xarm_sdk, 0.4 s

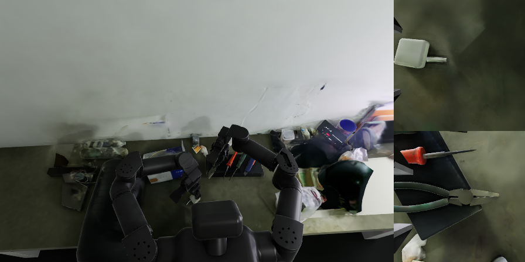R 529 -84 122, 3 5 -100, 54 84 5, 64. L 331 80 86, -1 2 -100, 72 69 1, 68. Camera -102 43 1290, 57 -1 -82, -5 -100 -2
right.set_servo_cartesian([529.3, -84.3, 121.6, 176.9, 0.1, 147.4])
right.set_gripper_position(510)
left.set_servo_cartesian([330.6, 80.4, 85.7, 179.6, -0.8, 133.9])
left.set_gripper_position(546)

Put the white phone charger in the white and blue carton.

right.set_servo_cartesian([529.2, -84.1, 121.7, 176.9, 0.1, 147.3])
right.set_gripper_position(513)
left.set_servo_cartesian([322.6, 66.2, 75.3, 179.8, -0.1, 125.8])
left.set_gripper_position(536)
